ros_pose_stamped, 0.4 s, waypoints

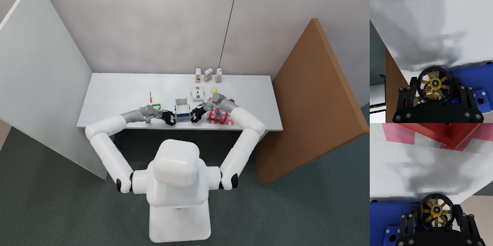R 496 -109 33, -6 62 -79, -100 -9 0, 60. L 485 27 32, 17 -62 -76, 98 6 17, 60. Camera -180 -25 1245, 46 -2 -89, -3 -100 1
right_pose: {position: {x: 0.4963, y: -0.1090, z: 0.0331}, orientation: {x: -0.697, y: 0.638, z: 0.242, w: 0.219}}
right_gripper: {position: 0.0598}
left_pose: {position: {x: 0.4847, y: 0.0270, z: 0.0319}, orientation: {x: 0.664, y: 0.664, z: -0.171, w: 0.298}}
left_gripper: {position: 0.0600}

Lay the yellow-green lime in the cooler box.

right_pose: {position: {x: 0.4946, y: -0.1055, z: 0.0338}, orientation: {x: -0.697, y: 0.636, z: 0.245, w: 0.223}}
right_gripper: {position: 0.0704}
left_pose: {position: {x: 0.4843, y: 0.0269, z: 0.0328}, orientation: {x: 0.664, y: 0.664, z: -0.171, w: 0.299}}
left_gripper: {position: 0.0703}
